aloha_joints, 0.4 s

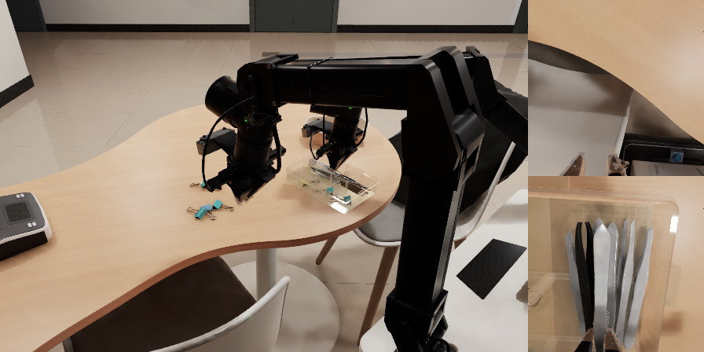R joints 38 142 135 -74 6 35, 420 -6 36, 14 1 -99, 3 -100 0, 6. L joints 6 93 83 -63 1 5, 353 343 141, 25 1 -97, 4 -100 0, 14. Camera -119 709 565, 63 -56 -53, -66 -75 0
[0.100, 1.630, 1.443, -1.101, 0.017, 0.081, 0.16, 0.657, 2.483, 2.362, -1.293, 0.099, 0.616, 0.07]

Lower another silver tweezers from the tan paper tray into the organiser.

[0.100, 1.630, 1.443, -1.101, 0.017, 0.081, 0.16, 0.659, 2.484, 2.322, -1.258, 0.101, 0.615, 0.00]
